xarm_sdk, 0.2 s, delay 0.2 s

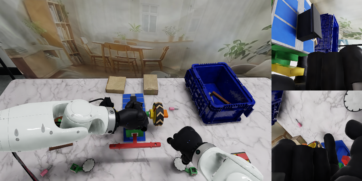R 341 -177 121, 2 1 -100, -97 -24 -2, 30, tips -18 -137 198, -6 -170 192, -30 -137 94, -13 -136 82, 2 -128 80. L 462 -5 193, 77 4 -63, 5 -100 0, 63, tips -52 124 193, -43 200 189, -29 139 86, -18 136 76, 1 130 70. Camera 86 -10 715, 68 0 -73, -1 -100 0
right.set_servo_cartesian([341.2, -177.2, 121.2, -178.7, 0.5, -76.2])
right.set_gripper_position(282)
right.move_thumb(-17.8, -136.7, 197.8)
right.move_index(-6.1, -169.9, 191.7)
right.move_middle(-29.6, -137.4, 94.5)
right.move_ring(-13.3, -136.4, 82.4)
right.move_little(1.9, -128.4, 80.1)
left.set_servo_cartesian([461.6, -5.5, 192.6, -179.9, -50.8, 2.8])
left.set_gripper_position(566)
left.move_thumb(-52.5, 124.2, 193.1)
left.move_index(-42.7, 200.0, 188.9)
left.move_middle(-29.0, 138.9, 85.6)
left.move_ring(-17.9, 135.9, 75.7)
left.move_little(0.9, 130.2, 69.6)

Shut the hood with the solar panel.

right.set_servo_cartesian([341.1, -176.9, 121.3, -178.7, 0.5, -76.2])
right.set_gripper_position(317)
right.move_thumb(-17.1, -137.4, 197.5)
right.move_index(-6.0, -169.8, 191.6)
left.set_servo_cartesian([458.6, -6.5, 191.5, -180.1, -50.4, 2.8])
left.set_gripper_position(482)
left.move_thumb(-52.7, 124.1, 193.1)
left.move_index(-43.1, 200.4, 188.9)
